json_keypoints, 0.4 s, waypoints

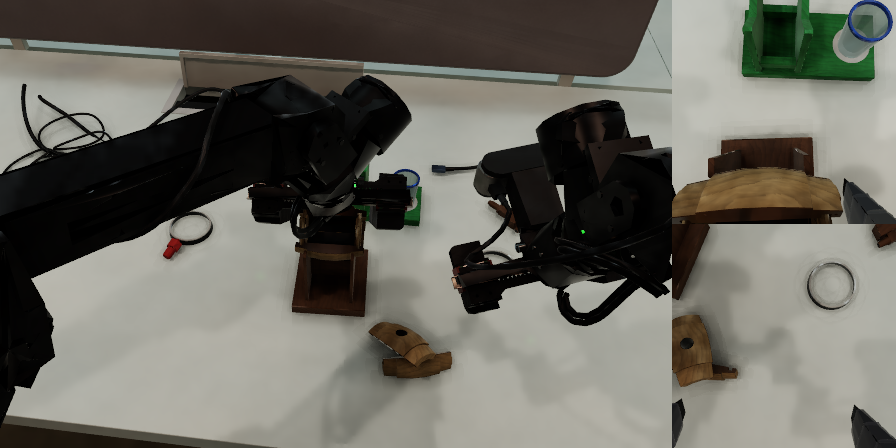R 342 -189 150, 44 17 -88, 36 -93 0, 87. L 446 3 113, 52 1 -85, 3 -100 1, 86. Camera -37 -53 611, 68 7 -73, 11 -99 0
{"right": {"points": [289.4, -209.7, 256.5, 322.3, -139.4, 150.4, 361.2, -239.5, 150.5]}, "left": {"points": [383.9, 1.8, 216.1, 447.6, -50.4, 114.0, 444.7, 55.7, 113.0]}}

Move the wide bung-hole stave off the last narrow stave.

{"right": {"points": [289.3, -209.5, 256.4, 322.3, -139.2, 150.2, 361.3, -239.7, 150.5]}, "left": {"points": [375.7, 5.2, 252.3, 440.1, -47.7, 150.6, 436.9, 60.0, 149.5]}}
